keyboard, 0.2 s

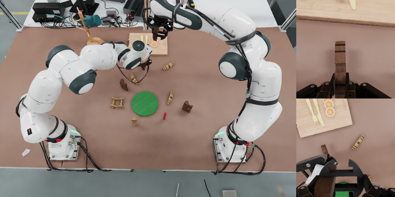R 62 757 810, 0 100 0, 97 0 -25, 83. L -48 1066 806, 4 95 32, 100 -6 6, 21. Camera 1123, -1 90 44, 100 1 0

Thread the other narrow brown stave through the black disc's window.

R> x40 L> f8 j1 x21
